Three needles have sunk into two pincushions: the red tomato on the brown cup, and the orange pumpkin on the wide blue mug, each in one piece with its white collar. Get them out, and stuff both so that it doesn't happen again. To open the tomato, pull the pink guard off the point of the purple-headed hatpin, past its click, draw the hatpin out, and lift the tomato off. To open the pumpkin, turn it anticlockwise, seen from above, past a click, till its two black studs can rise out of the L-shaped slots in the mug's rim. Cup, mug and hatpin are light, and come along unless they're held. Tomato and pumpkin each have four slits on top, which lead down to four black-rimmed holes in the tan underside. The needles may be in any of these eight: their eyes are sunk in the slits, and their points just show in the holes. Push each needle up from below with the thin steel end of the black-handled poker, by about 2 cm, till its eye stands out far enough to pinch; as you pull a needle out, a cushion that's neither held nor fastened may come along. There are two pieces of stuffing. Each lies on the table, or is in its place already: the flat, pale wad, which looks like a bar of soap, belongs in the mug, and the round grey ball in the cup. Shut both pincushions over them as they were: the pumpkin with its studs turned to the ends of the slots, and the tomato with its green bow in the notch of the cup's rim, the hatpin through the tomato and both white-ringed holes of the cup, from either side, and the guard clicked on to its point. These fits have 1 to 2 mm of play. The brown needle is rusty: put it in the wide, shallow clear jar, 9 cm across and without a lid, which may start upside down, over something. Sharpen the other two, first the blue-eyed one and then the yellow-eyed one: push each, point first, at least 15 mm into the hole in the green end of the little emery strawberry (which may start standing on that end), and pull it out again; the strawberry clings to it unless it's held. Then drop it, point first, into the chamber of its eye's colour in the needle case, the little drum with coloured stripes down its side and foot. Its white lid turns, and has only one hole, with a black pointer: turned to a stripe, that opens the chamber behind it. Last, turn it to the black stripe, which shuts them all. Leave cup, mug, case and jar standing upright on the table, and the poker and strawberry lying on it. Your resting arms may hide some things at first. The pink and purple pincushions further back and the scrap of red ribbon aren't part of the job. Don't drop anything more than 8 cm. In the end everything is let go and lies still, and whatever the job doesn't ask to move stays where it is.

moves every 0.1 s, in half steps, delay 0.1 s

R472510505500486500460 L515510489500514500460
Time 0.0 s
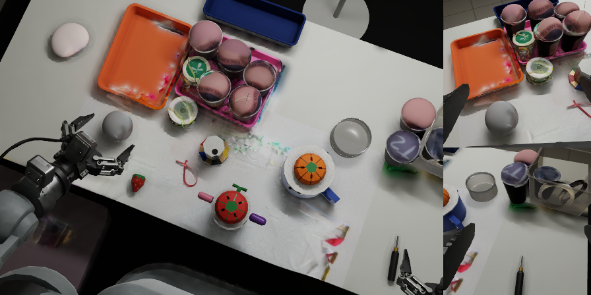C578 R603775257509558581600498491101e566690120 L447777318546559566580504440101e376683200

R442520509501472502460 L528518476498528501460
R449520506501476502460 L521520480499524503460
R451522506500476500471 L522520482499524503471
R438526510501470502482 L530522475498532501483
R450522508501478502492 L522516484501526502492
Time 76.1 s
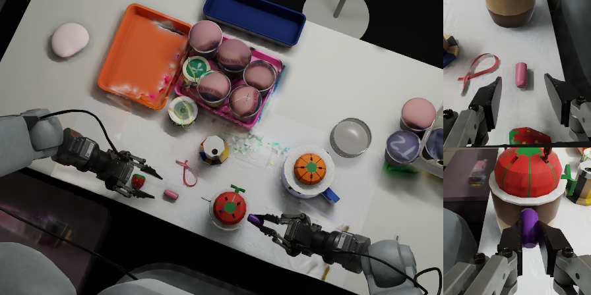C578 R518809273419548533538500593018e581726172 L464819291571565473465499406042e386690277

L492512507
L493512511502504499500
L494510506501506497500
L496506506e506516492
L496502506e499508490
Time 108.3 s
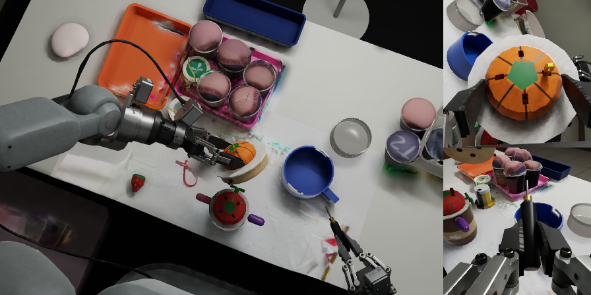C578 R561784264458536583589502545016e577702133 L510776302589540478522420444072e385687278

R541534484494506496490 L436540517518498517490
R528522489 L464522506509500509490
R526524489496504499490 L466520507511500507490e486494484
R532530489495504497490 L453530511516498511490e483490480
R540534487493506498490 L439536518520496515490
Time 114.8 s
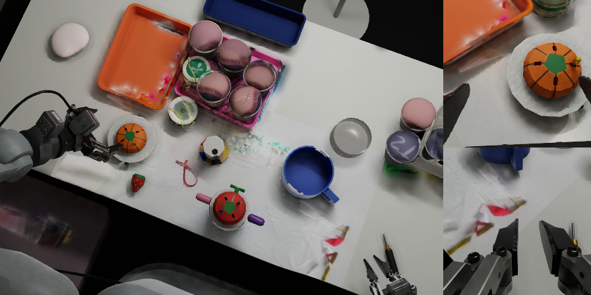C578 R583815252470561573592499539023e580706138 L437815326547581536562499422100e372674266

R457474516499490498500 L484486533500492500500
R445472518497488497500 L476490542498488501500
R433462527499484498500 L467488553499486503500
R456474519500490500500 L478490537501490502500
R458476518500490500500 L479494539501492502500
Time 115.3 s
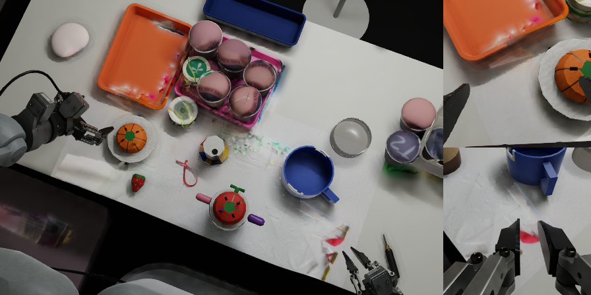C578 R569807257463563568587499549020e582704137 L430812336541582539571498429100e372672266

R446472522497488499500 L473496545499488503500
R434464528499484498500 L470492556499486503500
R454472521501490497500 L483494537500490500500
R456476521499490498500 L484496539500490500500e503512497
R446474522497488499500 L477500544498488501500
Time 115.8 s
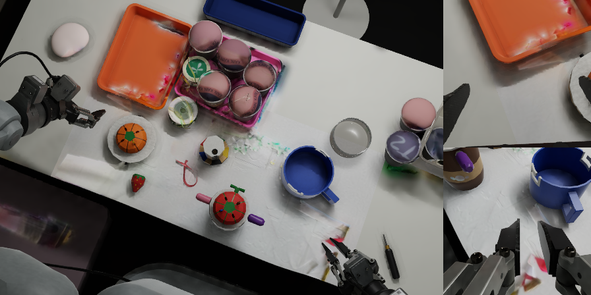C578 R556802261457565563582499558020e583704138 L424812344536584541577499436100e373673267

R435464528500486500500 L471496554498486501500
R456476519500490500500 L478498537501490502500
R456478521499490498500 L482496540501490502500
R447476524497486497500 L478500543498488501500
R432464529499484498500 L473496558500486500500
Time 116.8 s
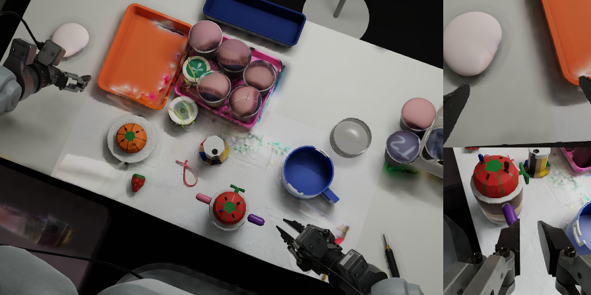C578 R530791270447569549568500574020e585712148 L411815364523587543589499455100e378682271

R460482520500492500500 L480502547500488500500
R466490520499492498500 L482508542499488503500
R466488518500492500500 L486506540501490502500
R473490515 L486504534500492500500e519524506
R478494511499496498500 L488502527500492500500
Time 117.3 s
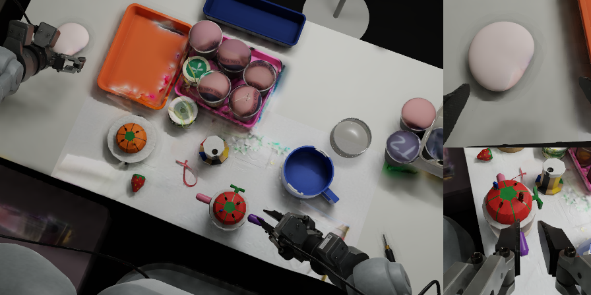C578 R521789274444570544562500578020e585717154 L406817374518588544593500463100e383687275

R482494508 L490502522500492500500
R487492511500496500500 L493502517
R486494509 L496500520500496500500
R489496510 L494500519
R487498506500498500500 L495500516500496500500
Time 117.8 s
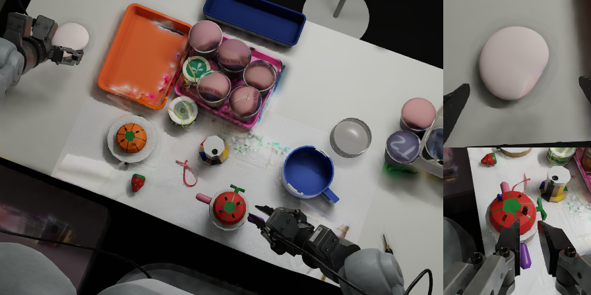C578 R517787276443571542560500580020e584719158 L404818378515588544595500468100e386691276

R492498507 L494500515
R497498505 L499498509
L500496506
L499496504
L499496504
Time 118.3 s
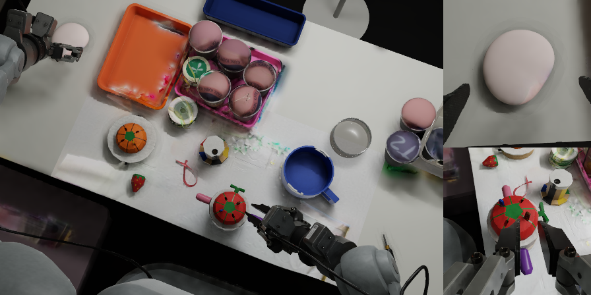C578 R515787277443570542559500581020e584720159 L403819380515589544595500469100e388692277

L501496504
L501496504
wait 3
R492508503500516500500
R487518506500532500500
R478520499498534501500 L503516509505502503500
R485518499498530501500 L504532518508502504500
R487512500499524503500 L506538513508502504500
R492514503498516501500 L499530511
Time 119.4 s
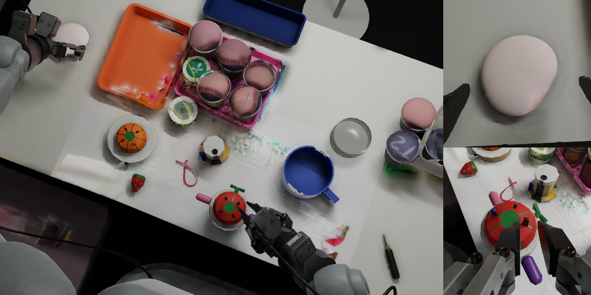C578 R512791279455571555577500564020e570721151 L405822383514587548595502468100e391695278

R494516506500510500500 L497524509
R492516507500508500500e465506497 L499520509
R491516503e467506496 L499516509
R495512504498506501500 L498514507
R499512504 L500512506
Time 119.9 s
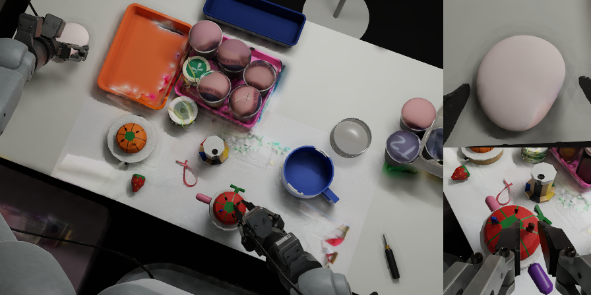C578 R510793280459571558581500558020e562722149 L405827385514586549595503468100e397700281

R497512505 L500512506
R498514507 L500514506
R497508505 L499510503
R498504501502500499480 L498504501498500501460
R500502500502500499480 L497502499498500501460
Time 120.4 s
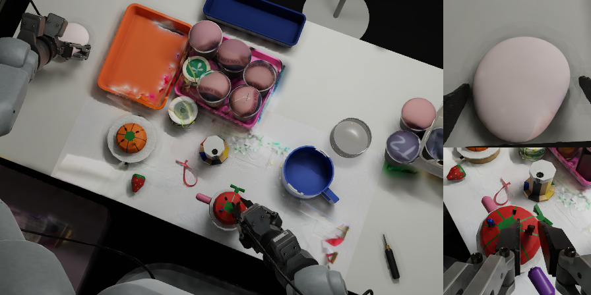C578 R509796282460571558583500556016e559723150 L405829386513586548595503468095e402702283

R501504497500500500489 L500502500500500500460
R501502497498500501495 L501504497500500500460
R501502497498502501495 L501504497500500500460
R499502498500502500495 L501502497500500500460
L501502497500500500460
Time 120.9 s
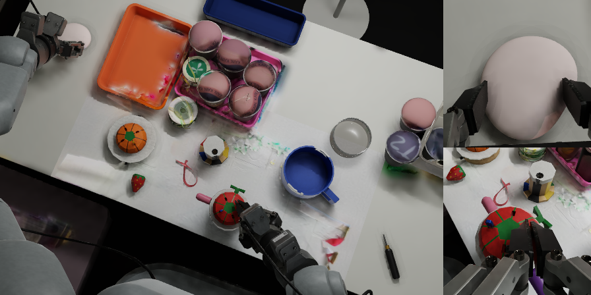C578 R509796282460571558583500556006e559723150 L405829387513587548595503468064e402702283

L501502497
L499504496
L497504497
L497504497
L499502496
L501502497
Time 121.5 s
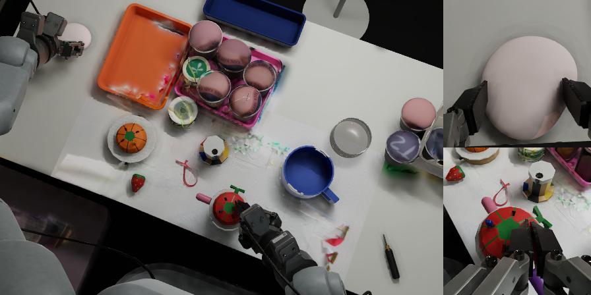C578 R509796282461571559583500556006e559723150 L405829387513586548595503468064e402702283

L499504498
L499504496
hold
hold
hold
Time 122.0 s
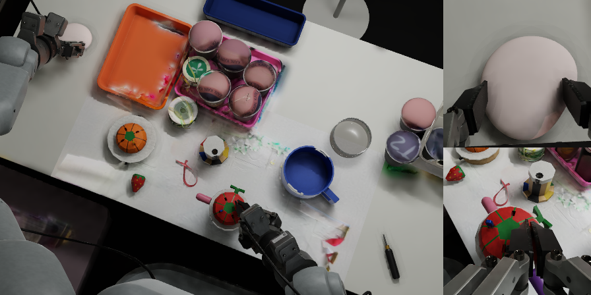C578 R509796282461571559583500556006e559723150 L405829387514586548595503468064e402702283

L497502499
hold
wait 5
R501488502 L502478499
R501476502 L503456497
R499470504 L516438492502508499490
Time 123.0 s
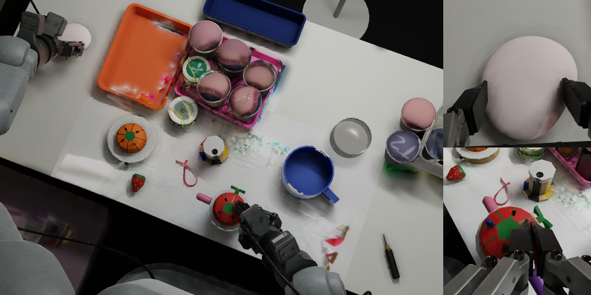C578 R509795281461571558583501556006e559723150 L405827386513587548595504468064e399700282

R500472506 L535436484501514497490
R499476504 L544434479501516496490
R501484504 L529458486501510497490
R507484508 L531464485505510496490
R515482514499502498496 L542458475509514495490
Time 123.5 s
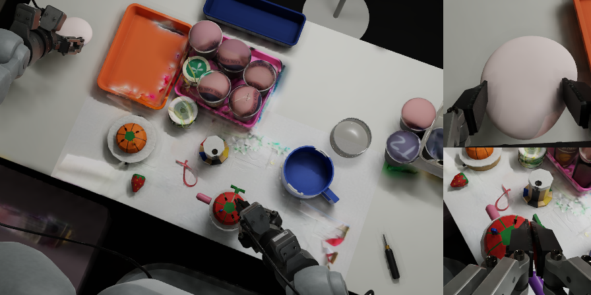C578 R509790282460571558583501556006e559723150 L411813383519586548591503460064e386689277

R521478520501504497495 L546446472513514494490
R514482516 L535466478507510496490
R523490518501506497495 L540474474504510494490
R533496523501508496495 L549468471508512493490
R539494529501508496495 L556464465510514492490
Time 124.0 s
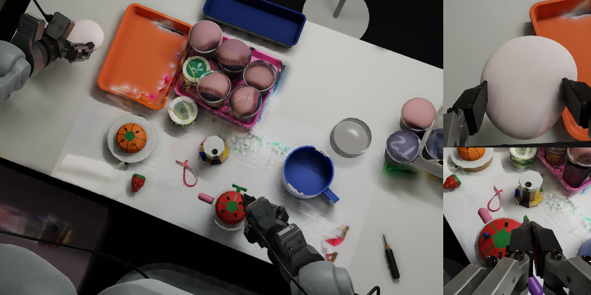C578 R513788285464572559585499553006e560723151 L420803377527581552587502451064e379683272

R528496520501506497495 L540478474507510496490e485490480
R526498521501506497495e488506508 L540480474507510496490e487494481
R530500522499508498495 L551476468508510493490
R540500527499508498495 L561474461508514493490
R527498518 L540482474505510496490
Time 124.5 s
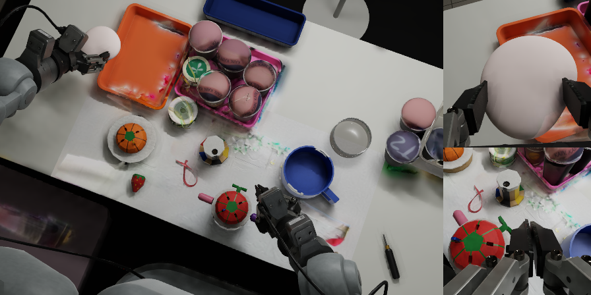C578 R519788289469573561587497548006e558725153 L431798371536575555583502444064e375679268

R525500519501506497495 L539486472505510496490
R530502522501508496495 L550482467507512496490
R540504527501508496495 L563484456506514494490
R527502518 L541488472503508495490
R527502518499506498495 L539492472503508495490
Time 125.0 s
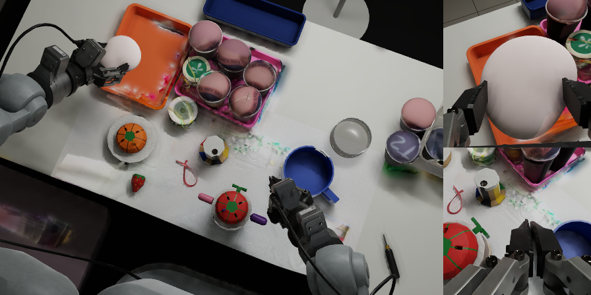C578 R527789294474574562590495544006e558726156 L444793363545570555576502435063e374677267

R530504522499508498495 L548486467505512496490
R539504527501510497495 L563488456504514494490
R527502516501506497495 L539492472503508497490e499506490
R527502516499506498495 L539494472503510497490
R533504523499508498495 L553488468503512497490
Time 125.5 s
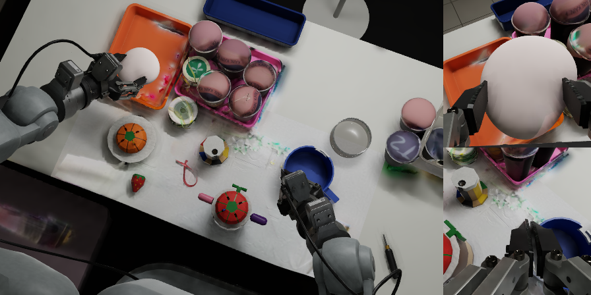C578 R534791298479575563592493538006e557728159 L456790355553566553570502428063e373677265

R539504529501508496495 L567488461503514495490
R525502517 L544492473503508495490
R527502516501506497495 L542496473501508497490
R535506522501508497495 L552496466502512499490
R540508527501508496495e511508522 L568492458501514496490
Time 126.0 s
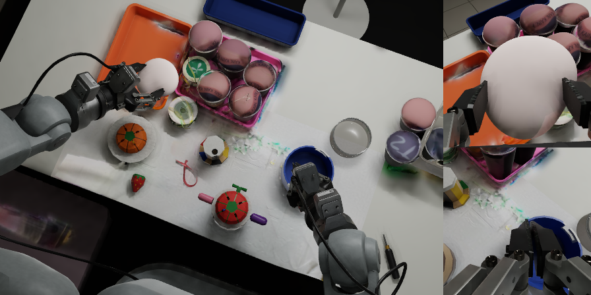C578 R541793302485576564594491533006e557730162 L468789348559564549563502422063e374679265

R525502519e514504516 L542494473501508497490
R524504515499504498495 L542496475501508497490
R528506520499506498495 L554496467500512500490
R538506525499510496495 L568494458499514498490
R525502519501506497495 L545492477501508497490e506520492
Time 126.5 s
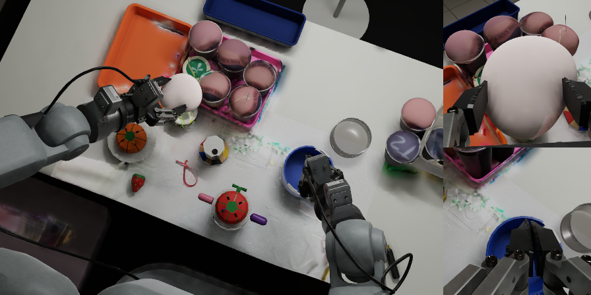C578 R549795307490576564595489528006e558731166 L481788339565563543555501416063e375682265

R527504518501506497495 L542498475500508500490e508522491
R534508520499508498495 L553500468501512502490
R540508525501508496495e514506523 L566496459500514500490
R527504516e518502515 L542494475500508500490
R522506516499504498495 L542498475498510501490
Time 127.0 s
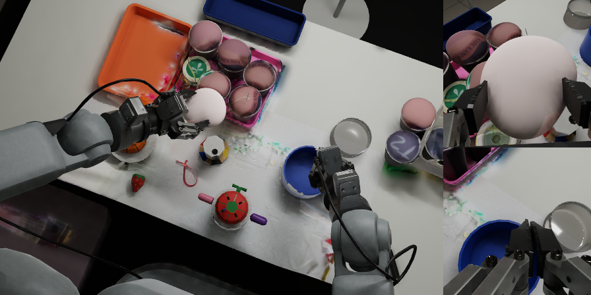C578 R556797311496577564596486522006e558732171 L493788331568563537547502412063e378688265

R528506522499506498495 L553502470499512503490
R538506525501508497495 L569500460499514503490
R527504516501506497495 L544498475499508503490
R522506516499506498495 L543500477499508503490
R528510522499508498495e513502521 L551506470499512504490
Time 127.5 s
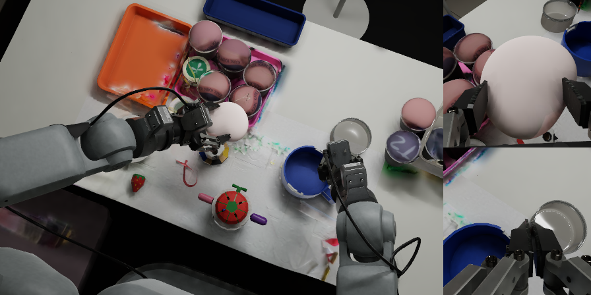C578 R562800315500577564597485518006e560733175 L505789324569566530539501408063e382693267

R538512525501508496495e516502524 L566504459499514504490
R524508515 L542500475499508503490e520528497
R521508514501504497495 L543502477499508503490e523530499
R530510520501508497495 L550512473500510506490
R535514524499510496495 L565512461500514506490
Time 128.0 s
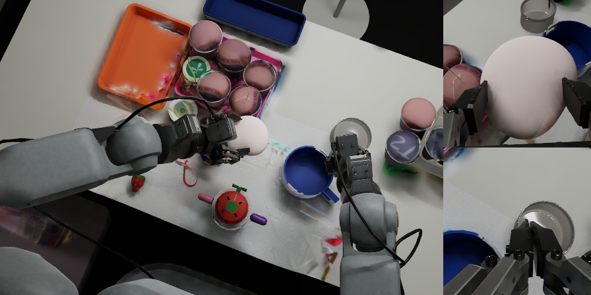C578 R569803319506577563598482513006e561734179 L517792316568570523530502405063e388700268

R525506517e517500520 L540506476499510504490
R520518515e520498516 L537514479499508504490
R519536513501504497495 L544526475499512509490
R519544513499506498495 L556528465498514507490
R513532508e512500517 L538518481499508504490
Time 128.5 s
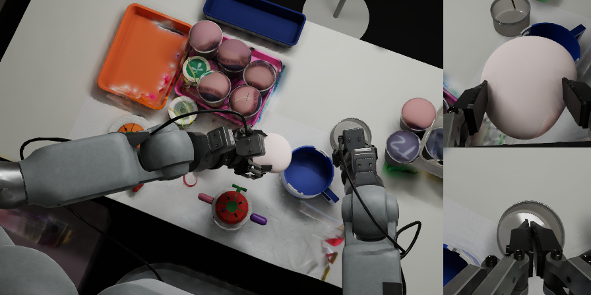C578 R574809322511577563598480508006e562735184 L529796308566574515519502402063e397707272

R513522506e520498510 L527522485500506506490
R504520505 L523522488502508506490
R499520503 L525520485499508504490
R501514502 L516520491499504504490
R499510504e516496505 L515514493501504504490
